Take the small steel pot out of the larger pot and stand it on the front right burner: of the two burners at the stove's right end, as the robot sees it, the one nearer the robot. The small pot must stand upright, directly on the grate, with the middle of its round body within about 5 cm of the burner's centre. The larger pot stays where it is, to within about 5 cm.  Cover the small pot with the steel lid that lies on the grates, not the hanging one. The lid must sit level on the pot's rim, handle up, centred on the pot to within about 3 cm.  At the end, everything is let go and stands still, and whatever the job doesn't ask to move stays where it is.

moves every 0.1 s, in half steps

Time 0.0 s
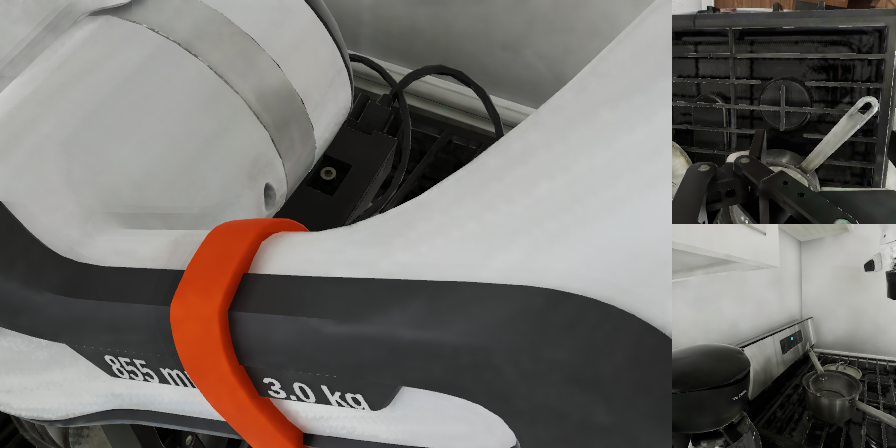C543 R491626345525596509454520414089e569540268

R490514525500498506465
R480528551501498512465
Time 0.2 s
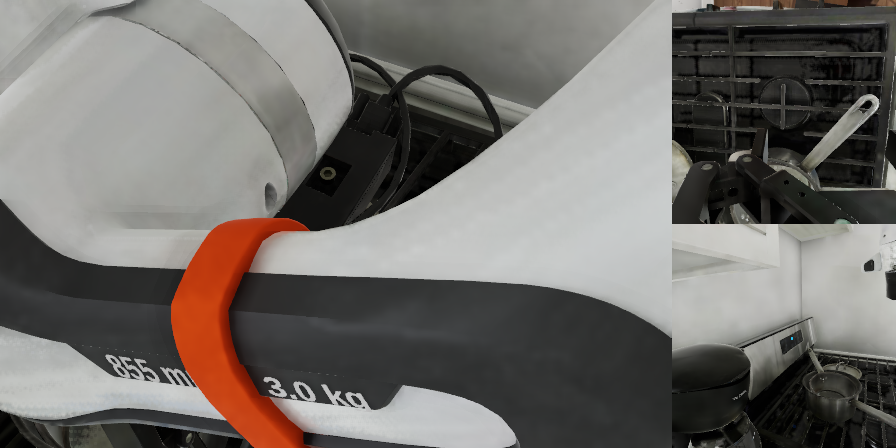C543 R490626346523597509453519414081e569540269

R476536566500496515467
R475544579498496517460
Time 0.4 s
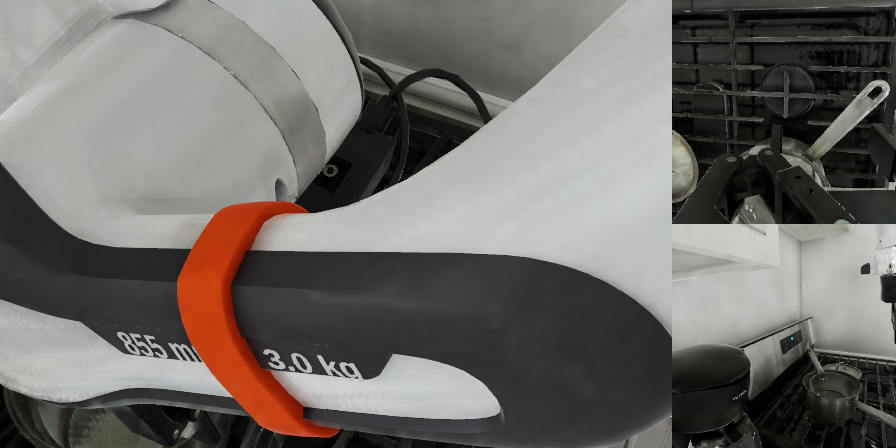C543 R488629351519598510453518414061e568539270

R472546586498494517460
R471544580496494517464
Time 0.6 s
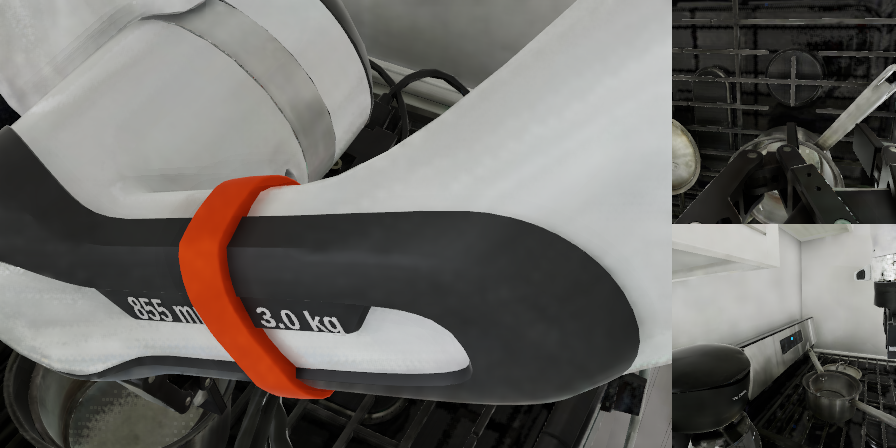C543 R487632357515598510453516413041e566539273

R467544581497494519474
R463544582497494519484
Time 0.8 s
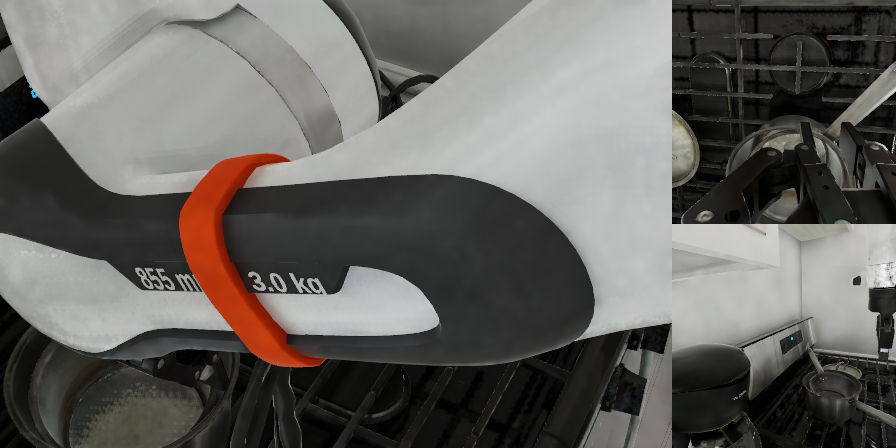C543 R485636362510599510453514413023e563539276

R465538579497494519493
R464538584497494519500
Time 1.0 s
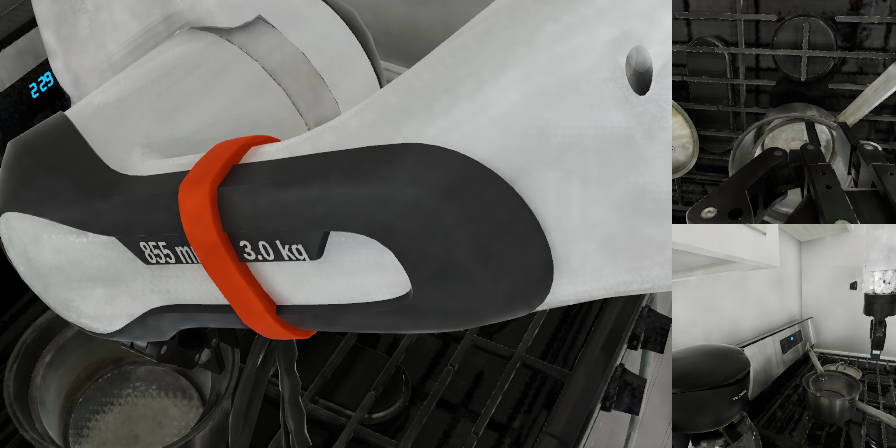C543 R483639368505599510454511412020e561539279

R461538589499494519500
R462536586499494519500
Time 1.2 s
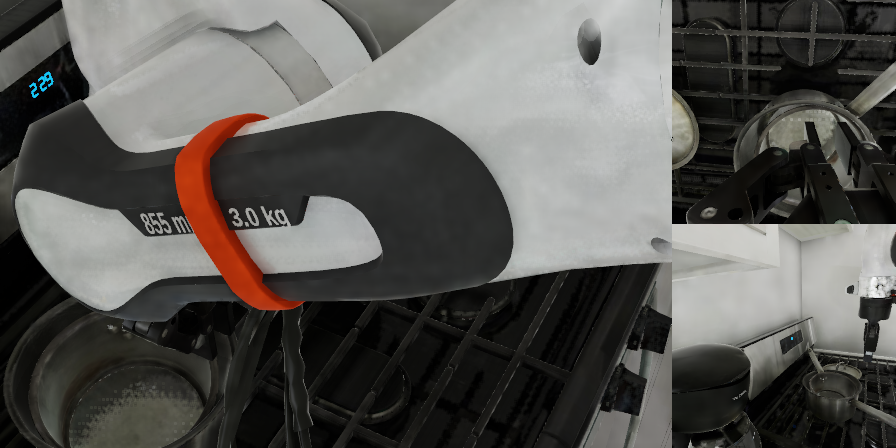C543 R481642373500599510454509412020e558539282

R461538589499494519500
R461538589499494519500
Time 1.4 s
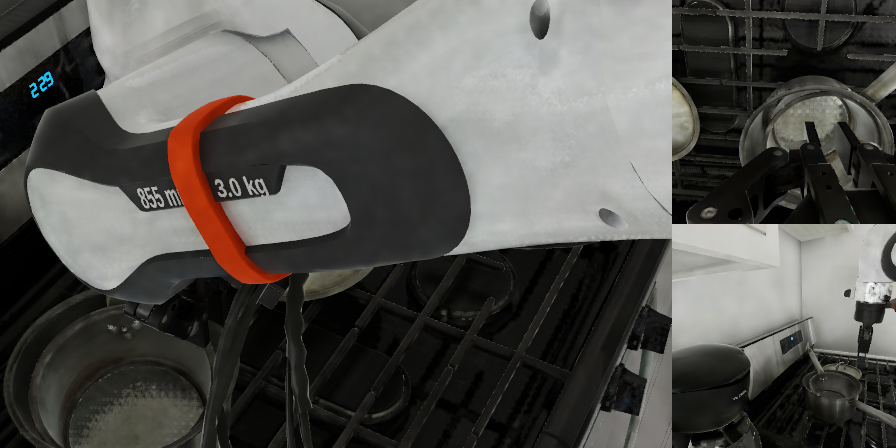C543 R479645379495599510454507411020e555540286

R462536586498494517500
R470526568499496513500
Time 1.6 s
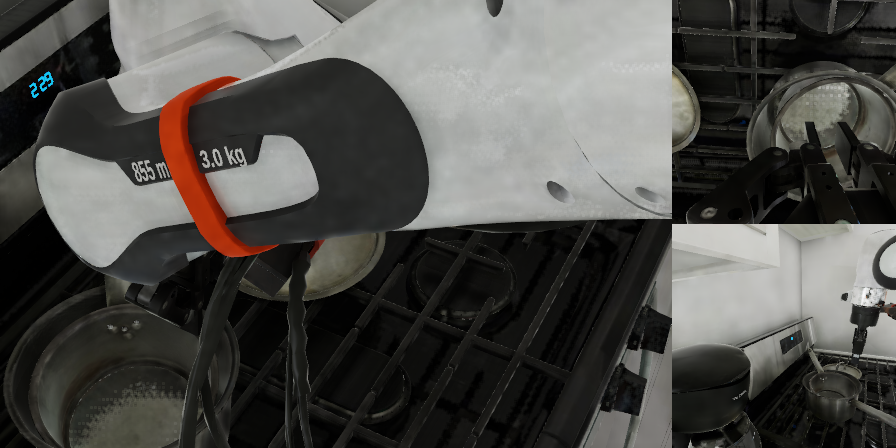C543 R477648384491599509455504411020e552541289

R474522560499496511500
R475518554501496510500
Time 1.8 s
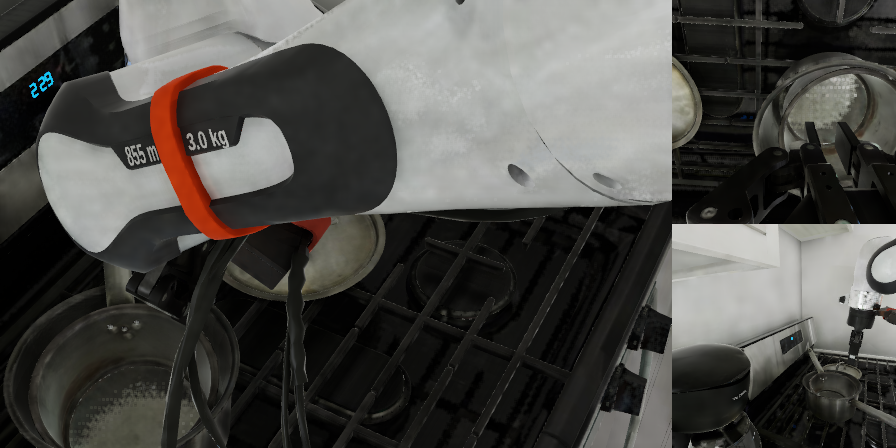C543 R475650387489599509455503411020e550542292

R476514550501496510500
R479514547500496508500
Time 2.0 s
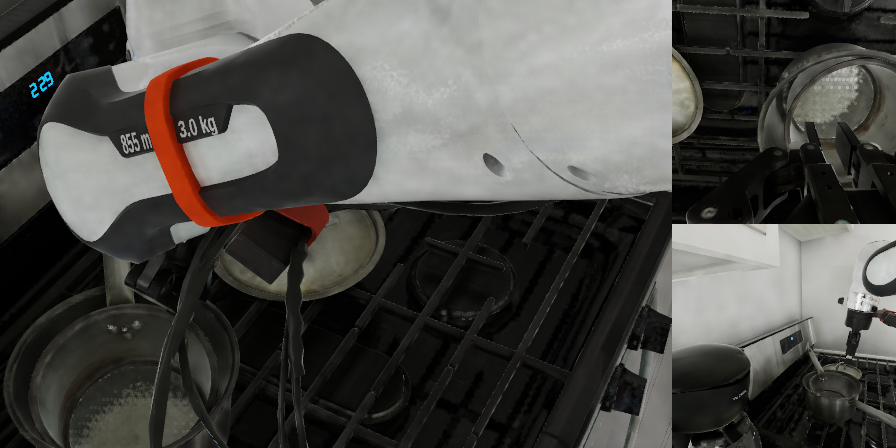C543 R474651390487599509455502411020e548542294

R482512542500496506500
R485510537500496506500
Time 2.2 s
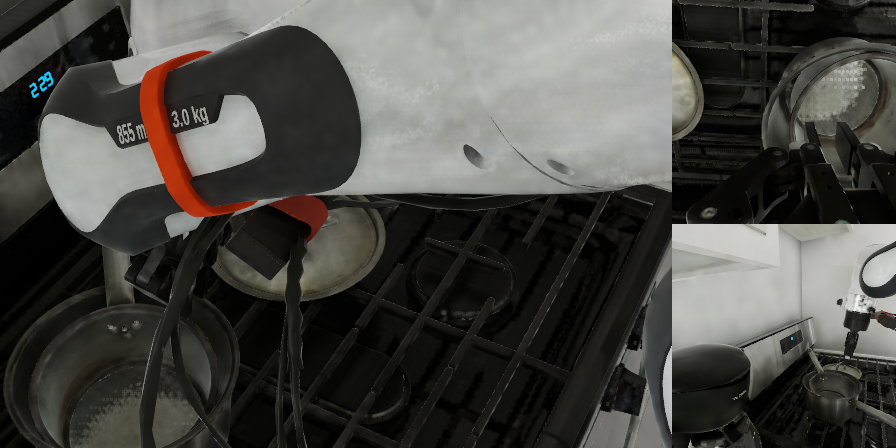C543 R474652392485599509456501410020e547543295

R486508535501496506500
R486506535501496506500
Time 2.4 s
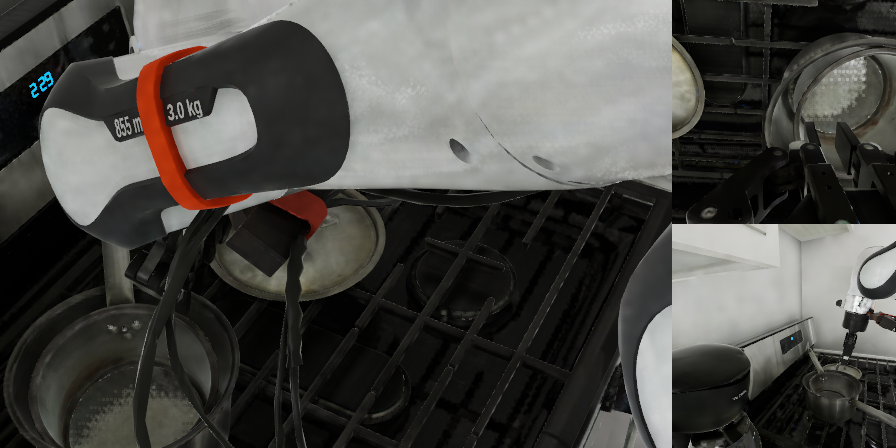C543 R473652393485598509456501410020e546543296

R486506533501496506500
R487506530500498506500
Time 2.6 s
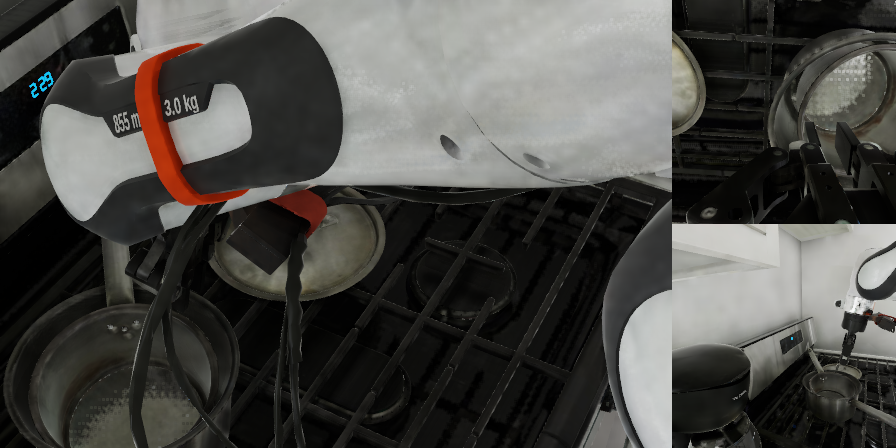C543 R472653394483598509457501410020e545544297

R490504525
R493502520
